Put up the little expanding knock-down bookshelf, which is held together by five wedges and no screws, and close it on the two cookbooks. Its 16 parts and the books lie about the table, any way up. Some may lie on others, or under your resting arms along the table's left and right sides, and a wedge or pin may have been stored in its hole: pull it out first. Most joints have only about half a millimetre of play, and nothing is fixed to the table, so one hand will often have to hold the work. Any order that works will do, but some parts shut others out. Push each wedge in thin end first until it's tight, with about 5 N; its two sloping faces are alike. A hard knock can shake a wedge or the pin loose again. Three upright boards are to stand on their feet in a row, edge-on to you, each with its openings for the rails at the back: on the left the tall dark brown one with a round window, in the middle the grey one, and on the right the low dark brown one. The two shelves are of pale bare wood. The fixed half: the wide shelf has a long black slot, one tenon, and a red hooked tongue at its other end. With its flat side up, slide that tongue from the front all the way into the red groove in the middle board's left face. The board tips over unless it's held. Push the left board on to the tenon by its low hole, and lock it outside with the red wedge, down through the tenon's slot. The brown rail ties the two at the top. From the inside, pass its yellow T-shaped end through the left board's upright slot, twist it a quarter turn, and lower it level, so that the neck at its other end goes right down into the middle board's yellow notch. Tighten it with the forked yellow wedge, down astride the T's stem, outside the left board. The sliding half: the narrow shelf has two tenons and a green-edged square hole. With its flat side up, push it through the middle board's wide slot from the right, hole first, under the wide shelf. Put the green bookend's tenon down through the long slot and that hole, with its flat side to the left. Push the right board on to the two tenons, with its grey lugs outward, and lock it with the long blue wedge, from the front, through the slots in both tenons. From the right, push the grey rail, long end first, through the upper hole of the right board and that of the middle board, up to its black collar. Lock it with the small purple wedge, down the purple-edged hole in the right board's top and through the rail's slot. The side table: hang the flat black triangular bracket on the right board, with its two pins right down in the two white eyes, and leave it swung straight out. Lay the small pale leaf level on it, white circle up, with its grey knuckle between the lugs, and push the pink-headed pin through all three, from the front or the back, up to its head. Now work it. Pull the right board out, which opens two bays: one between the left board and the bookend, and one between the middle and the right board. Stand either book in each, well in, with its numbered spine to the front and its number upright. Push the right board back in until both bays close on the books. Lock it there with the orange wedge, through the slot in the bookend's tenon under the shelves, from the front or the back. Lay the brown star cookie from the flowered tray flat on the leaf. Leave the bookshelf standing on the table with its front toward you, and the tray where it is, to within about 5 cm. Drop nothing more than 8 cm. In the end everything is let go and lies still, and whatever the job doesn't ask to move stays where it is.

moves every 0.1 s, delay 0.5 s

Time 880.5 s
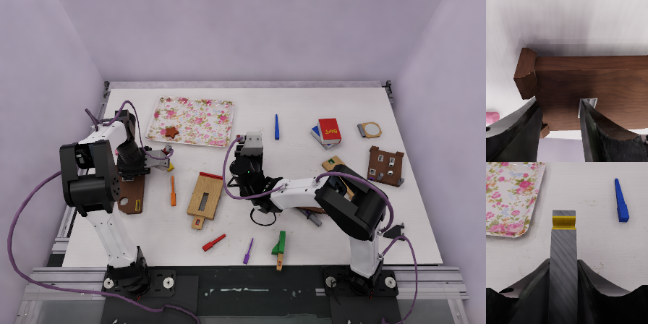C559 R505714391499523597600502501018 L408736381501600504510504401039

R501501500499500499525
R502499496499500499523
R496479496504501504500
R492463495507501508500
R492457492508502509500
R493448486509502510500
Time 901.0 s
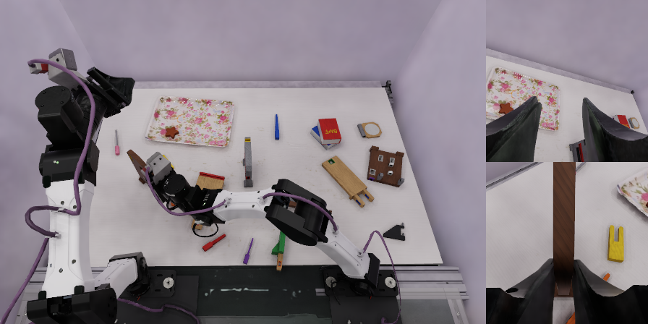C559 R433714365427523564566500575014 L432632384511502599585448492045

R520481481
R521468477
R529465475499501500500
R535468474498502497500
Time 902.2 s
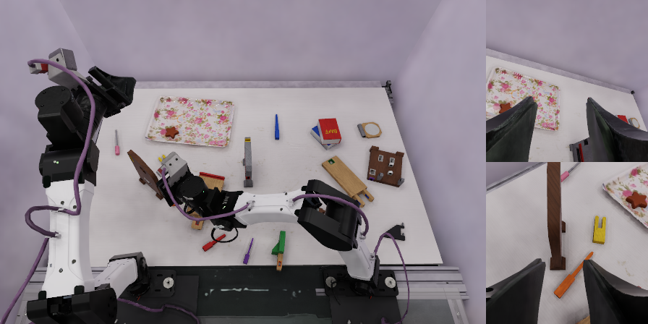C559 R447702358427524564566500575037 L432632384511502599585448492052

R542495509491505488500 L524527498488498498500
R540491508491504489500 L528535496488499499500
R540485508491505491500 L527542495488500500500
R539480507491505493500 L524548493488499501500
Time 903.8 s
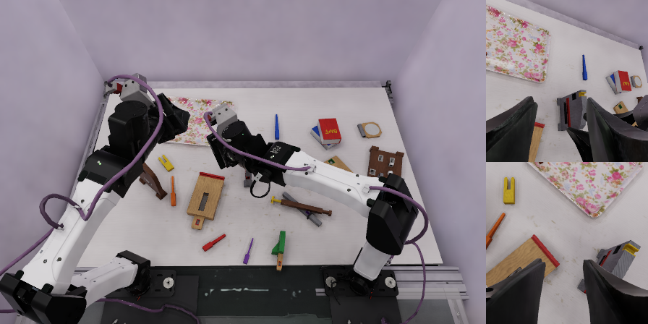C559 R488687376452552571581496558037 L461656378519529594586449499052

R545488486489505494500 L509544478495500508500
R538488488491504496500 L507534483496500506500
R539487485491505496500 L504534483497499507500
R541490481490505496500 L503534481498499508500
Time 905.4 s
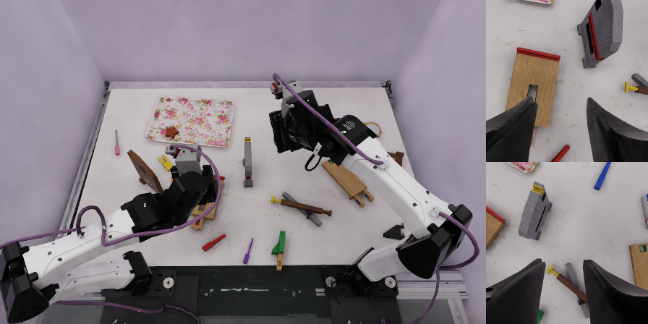C559 R528671374471567569592499539037 L477695353520546586596475491052

R503506492496500499500 L494530493505503508500
R503507491496500499500 L493526498505502508500
R503507492496500499500 L492522503504501507500
R504507492496500498500 L490521506503500507500
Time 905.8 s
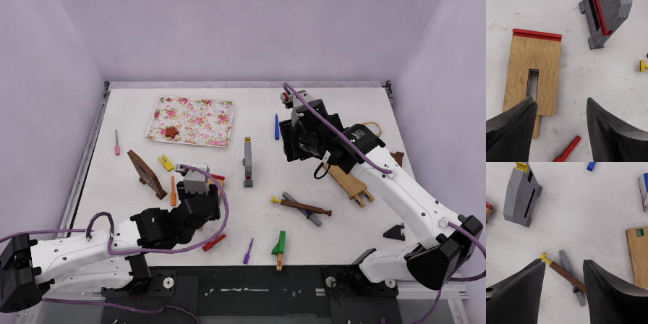C559 R534677370475570567593499536037 L479706346522546586597484483052

R504506492497500498500 L490519505503500507500
R504506493497500498500 L490517505502500506500
R502504495 L490517505502500506500
R501502497 L489516505501500506500
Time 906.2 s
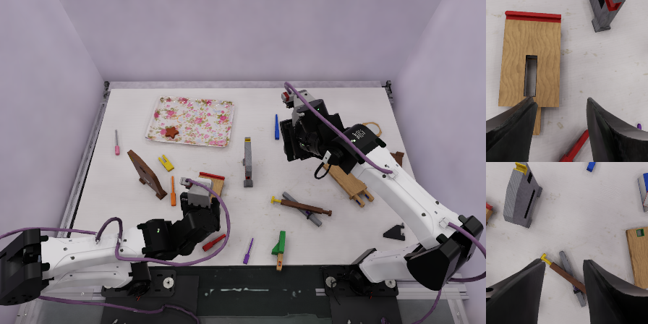C559 R534677370474570567593500536037 L479715344524545586597490478052

L490517504501500506500
L490516503501500506500
L491515501500501505500
L491512500500501505500
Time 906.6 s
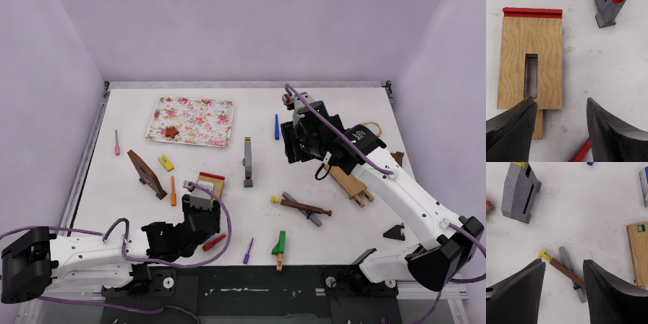C559 R535678369475571566593500536037 L478718344524544587597493477052

L492510500500500504500
L492510499499500504500
L492510499499500504500
L491511499499500505500
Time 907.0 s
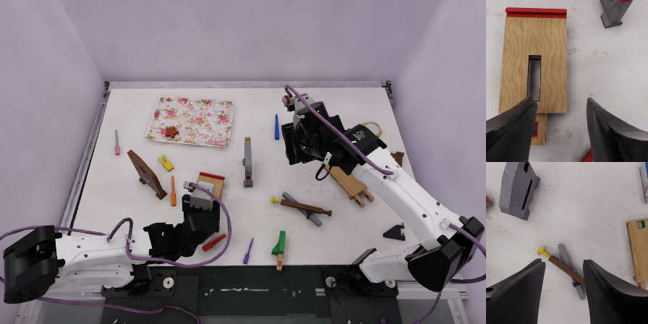C559 R536679368476572565593499536037 L478720345523543587597495477052

L492510499499500504500
L494507500499500503500
L498503500
hold
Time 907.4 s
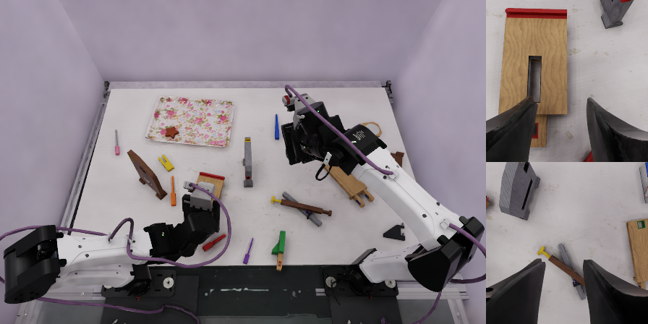C559 R536679368476572565593499536038 L478720346523543588597495477052

hold
hold
hold
hold
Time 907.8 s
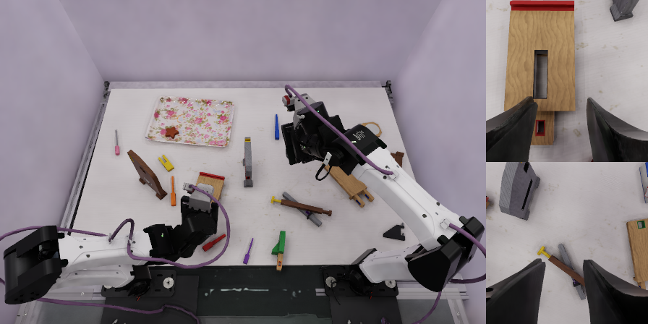C559 R536679368476572565593499536038 L475723346521544587597498478052

L508501509502502498488
L514502517504503496488
L516502520504503495491
L512505517503503496500
L509503513502502497500
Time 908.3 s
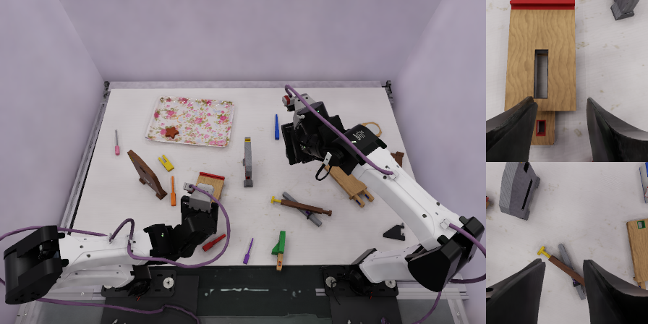C559 R536679368476572565593499536038 L475723346521544587597498477052

L506501511502501497500
L503504509
L502503506
L502503505501500499500
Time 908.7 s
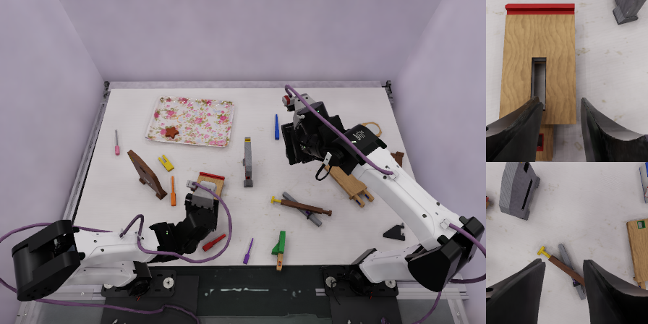C559 R536679368476572565593499536038 L477726349521544587597499477041

L503503505
L502504506500499500500
L501504507
L501502506
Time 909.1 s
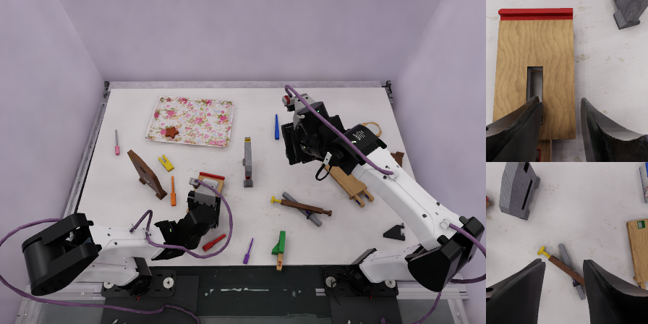C559 R536679368476572565593499536038 L477728352522544587597499476041

L503499505
L503497503
L503497502
L502497502
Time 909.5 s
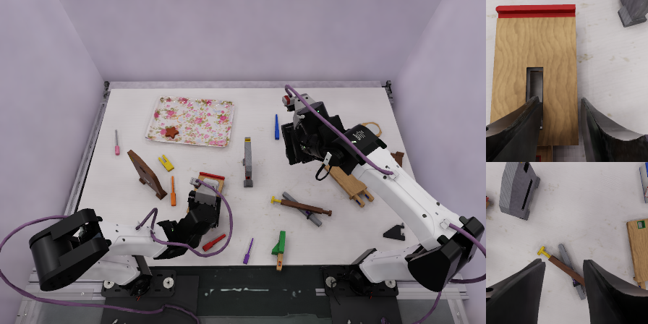C559 R536679368476572565593499536038 L477731353521545587597500477041

L501498502
L501498501
L501498501
hold
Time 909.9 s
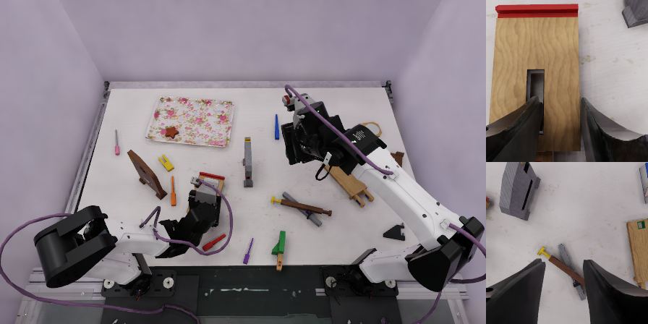C559 R536678368476572565593499536038 L477732354520545587597500477041

hold
L500499500500500500460
L500500500500500500460
L500500500500500500467
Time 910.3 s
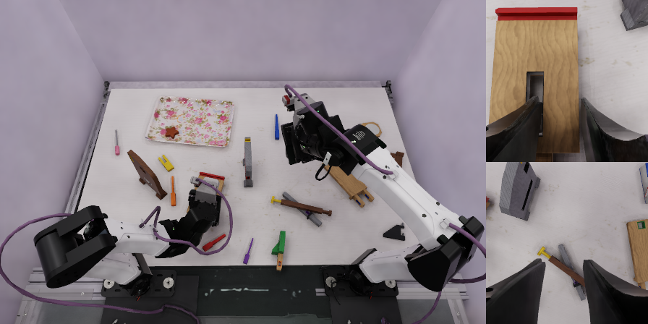C559 R536679368476572565593499536038 L477731355521544587597499477041

L500500500500500500467
L500500500500500500467
hold
hold
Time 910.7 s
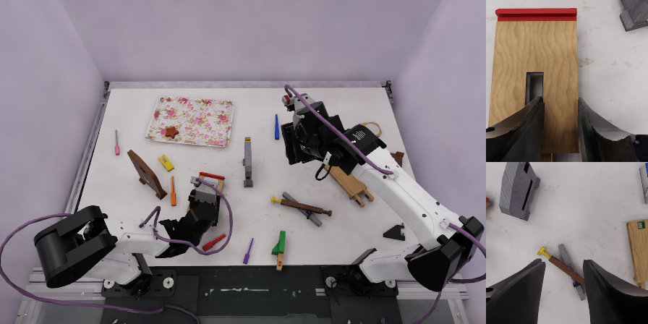C559 R536679368476572565593499536038 L478731355521544587597499477034

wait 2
L499494498496503505490
L498489496493507509490
L502482499491512510490
L508477504491515509490
L512479505492517508490
L512485502493518507490
L510490498493519507490
L509490497494519506490
